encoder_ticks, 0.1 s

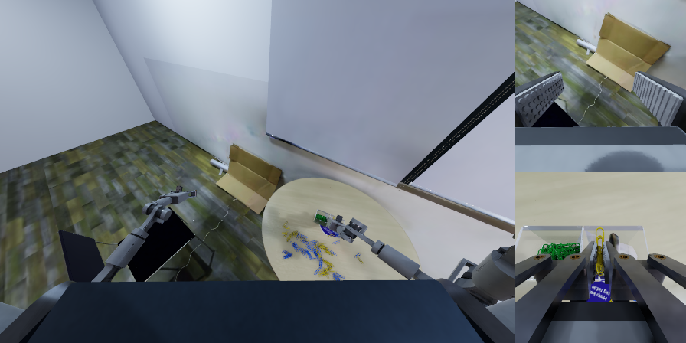R joints -97 80 70 -94 -20 57 78, 477 -474 56, 59 -33 -74, -48 -88 1, 8. L joints 74 103 -93 -80 8 42 -19, 615 426 184, 76 -3 -65, -1 -100 3, 81. Torso joints 307. Base. Camera 59 -2 904, 71 0 -70, 0 -100 -1
939,2962,2849,983,1815,2699,2933,8,2892,3223,985,1143,2142,2526,1828,81,307,0,0,2048

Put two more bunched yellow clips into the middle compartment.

941,2965,2849,992,1811,2692,2936,6,2892,3223,985,1143,2142,2526,1828,81,307,0,0,2048
